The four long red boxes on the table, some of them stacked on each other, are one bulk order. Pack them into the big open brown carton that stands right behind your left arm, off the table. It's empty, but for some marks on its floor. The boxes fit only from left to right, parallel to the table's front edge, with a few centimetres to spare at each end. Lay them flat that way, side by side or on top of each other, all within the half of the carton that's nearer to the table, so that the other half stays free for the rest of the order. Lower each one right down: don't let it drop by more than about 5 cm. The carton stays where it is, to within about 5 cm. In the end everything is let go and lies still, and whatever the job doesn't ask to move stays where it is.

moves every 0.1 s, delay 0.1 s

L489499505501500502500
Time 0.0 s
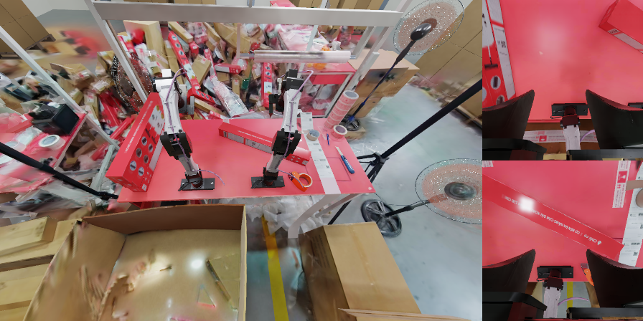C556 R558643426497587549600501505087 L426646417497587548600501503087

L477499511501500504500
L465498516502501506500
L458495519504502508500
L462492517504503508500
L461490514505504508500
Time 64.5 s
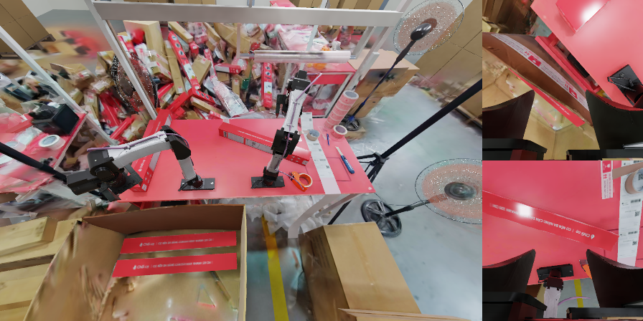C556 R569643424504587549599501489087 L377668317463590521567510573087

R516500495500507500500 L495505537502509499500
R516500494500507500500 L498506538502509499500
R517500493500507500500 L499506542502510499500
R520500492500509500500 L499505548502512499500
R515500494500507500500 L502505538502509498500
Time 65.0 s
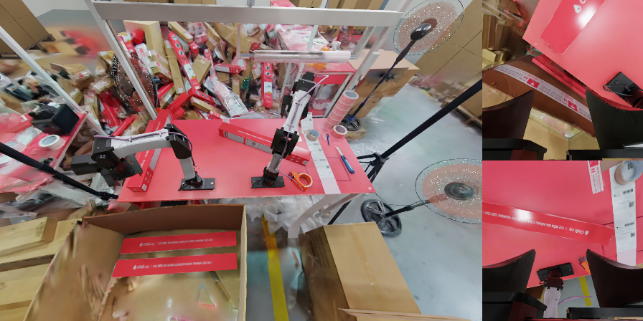C556 R577643421510587548598501478087 L371668332465589528579512560087

R515500493500507500500 L504506537502509498500
R517500491500507500500 L506507541502510498500
R520500490500509500500 L507506547502513499500
R515500492500507500500 L508505537502509499500
R514500492500507500500 L511506536502509498500
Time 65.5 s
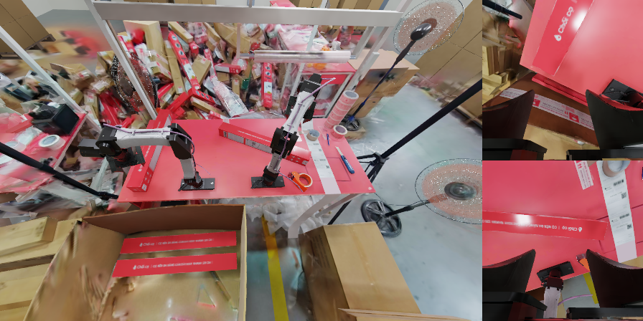C556 R584643418515587547595501468087 L369667349469588535589513544087

R516500490500507500500 L514507539501510498500
R519500488500509500500 L516507545501513498500
R515500491500507500500 L514506535501509498500
R514500491500507500500 L517506533501509498500
R515500489500507500500 L520507535501510498500
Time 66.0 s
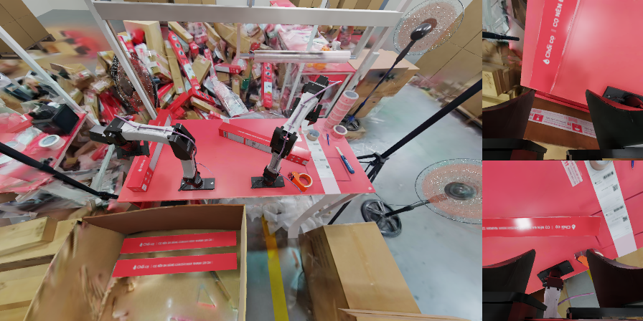C556 R590643414519587545591501459087 L371667364474587542595515528087

R517500487500508500500 L523507541501512498500
R513500490500506500500 L520506531501509498500
R513500490500506500500 L523507530500509498500
R514500488500507500500 L526507531500510498500
R516500486500508500500 L530507536500512498500
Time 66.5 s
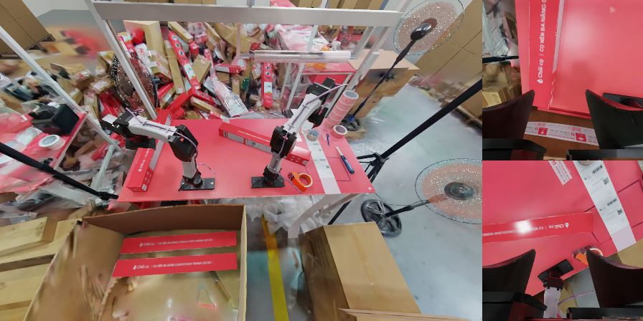C556 R596643410524587543586501449087 L376667379481586547598516511087

R512500490500506500500 L524507526500508498500
R510500491500505500500 L526508524500508498500
R509500491500505500500 L530508525499510498500
R510500490500506500500 L535507529499512498500
R508500492500504500500 L529507521499509498500
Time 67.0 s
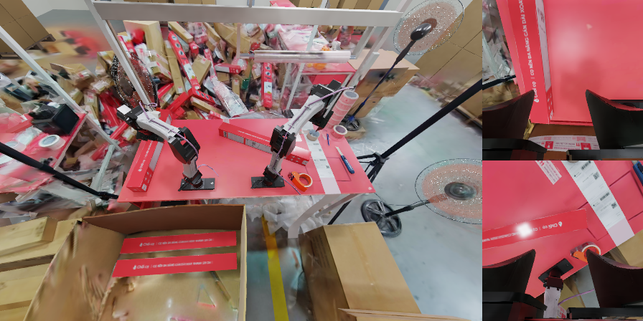C556 R601643406528587540581501442087 L385667394489585552598517493087

R505500495 L530508518499508498500
R502500498 L534508519499509499500
L539508522499512499500
L531508514498508499500
L531509512498508499500
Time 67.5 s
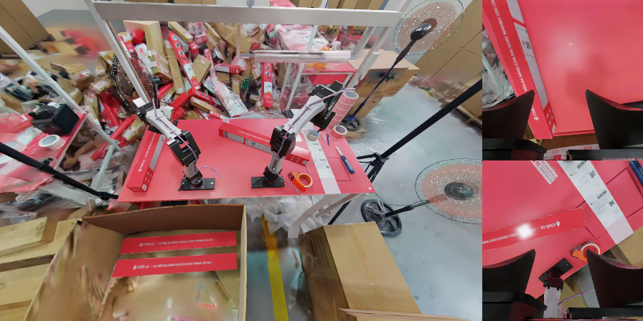C556 R602643405529587540580501440087 L398667406499583556595518475087

L535510512498509499500
L541509514498512500500
L532508509498508500500
L532509507498508500500
L535510507498509500500
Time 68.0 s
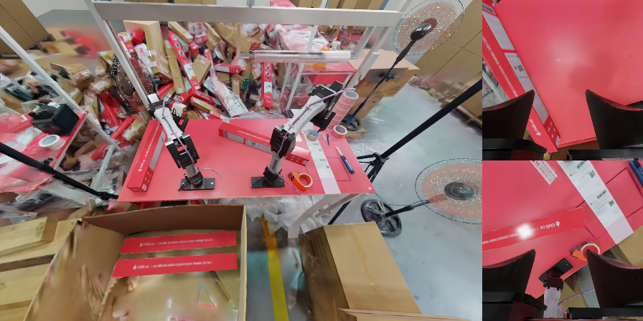C556 R603643404529587539580501440087 L411667414509582557589519459087

L541511509498511500500
L532510505497508500500
L532511503497508500500
L535511503498509500500
L541512504498511500500
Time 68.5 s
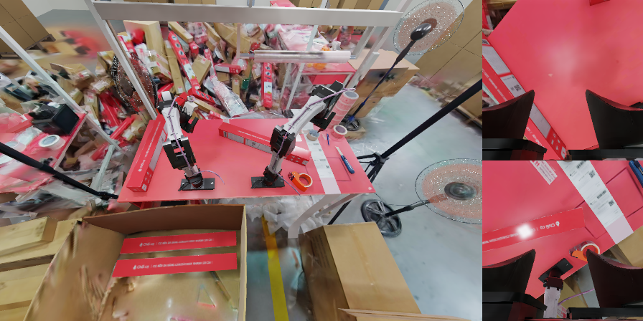C556 R603643404529587539580501440087 L425667420519581556580520444087

L531511501498508500500
L531511500498508501500
L535512500498509501500
L541513500498511501500
L530513498497508501500
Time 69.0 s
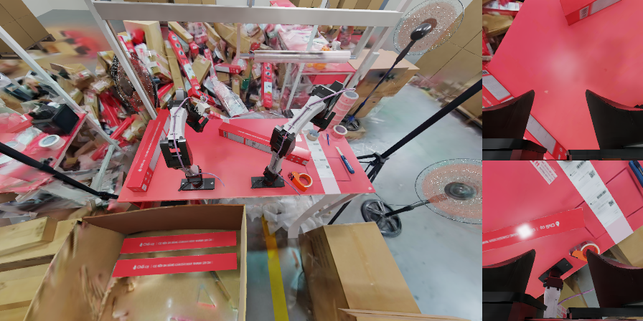C556 R603643404529587539580501440087 L441667424530579554568522430087

L530515498497508501500
L533517499497509501500
L540519500496511501500
L530520498495508501500
L530520498496508502500
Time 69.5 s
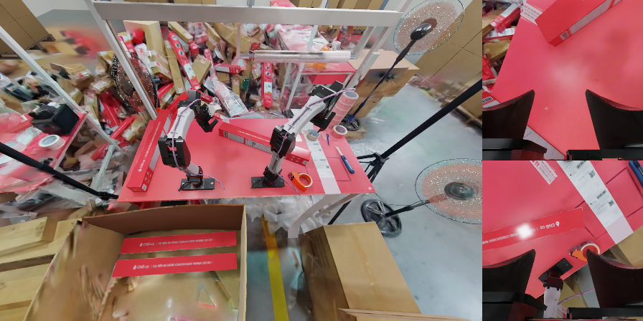C556 R603643404529587539580501440087 L457668427540577550555524420087

L534520499497509502500
L540521498496511502500
L530522497495508502500
L529520498496508502500
L533517499498510501500
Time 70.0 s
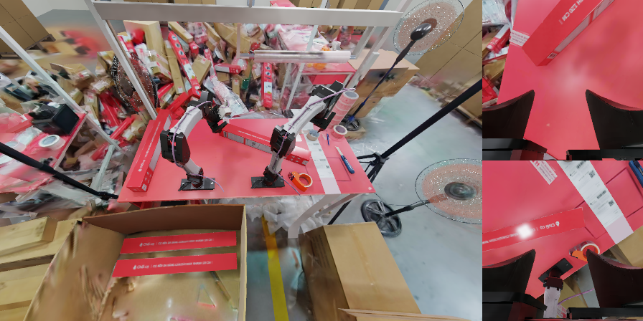C556 R603643404529587539580501440087 L472671429547577543540524412087

L540517499498512501500
L532514499498510501500
L534511500499511501500
L539507502501513500500
L546506502501515499500
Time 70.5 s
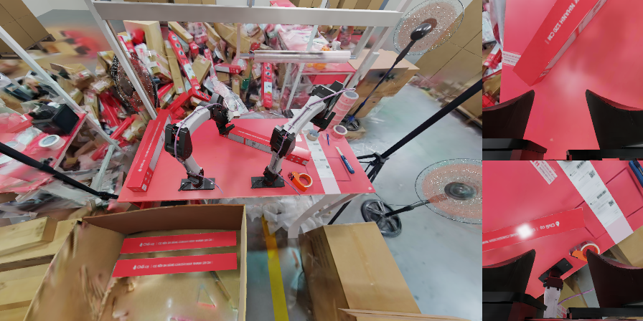C556 R603643404529587539580501440087 L486676430553577535527523407087

L536507500500512500500
L536507500501513500500
L539506501501514499500
L546507502501516499500
L537508500500513499500
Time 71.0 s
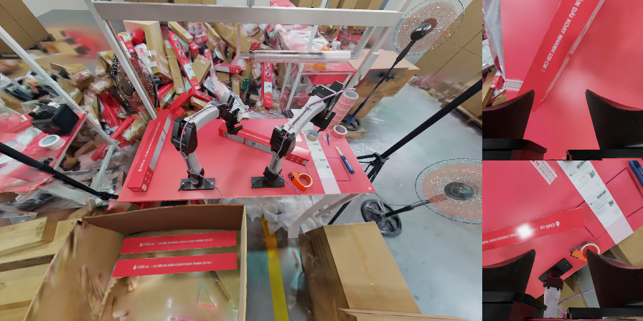C556 R603643404529587539580501440087 L501677432559576526510525404087

L537508499501514499500
L540506500501515499500
L547507500501517499500
L538508498500514499500
L536511495500513500500
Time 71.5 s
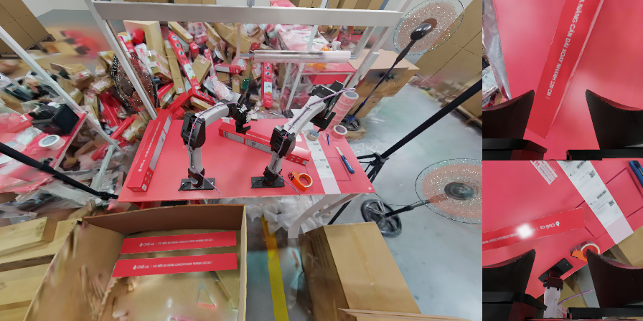C556 R603643404529587539580501440087 L518679434565574516493527404087

L538511494500514500500
L545512493500516500500
L536513492499514500500
L534516491498513500500
L535517490498513500500
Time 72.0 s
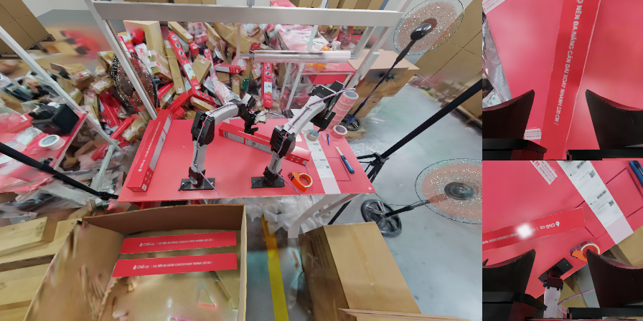C556 R603643404529587539580501440087 L533682435568573506477529407087

L537518489499513500500
L534520487498513501500
L521515489498509501500
L514516492499506501500
L509518492499504501500
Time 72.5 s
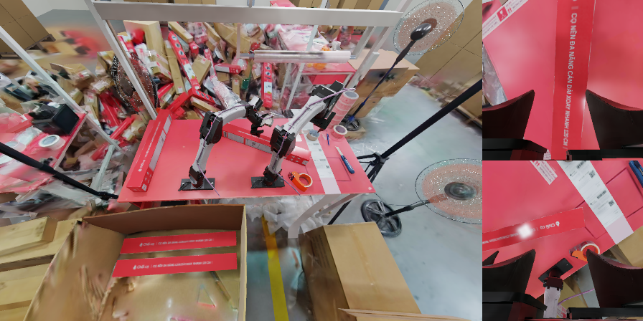C556 R603643404529587539580501440087 L544686434569572497466529411087

L510521492499504501500
L509524491498504502500
L506527489496503503500
L505527489496503504500
L505527488496503503500
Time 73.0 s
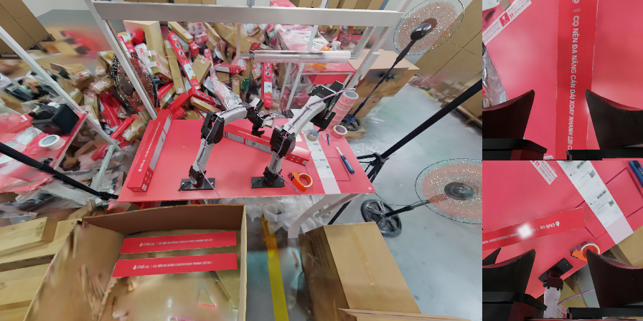C556 R603643404529587539580501440087 L547688435571571496464531412087

L505527488497503503500
L504527488496503503500
L502525487496502504500
L501524488496502504500
L500522488496502504500
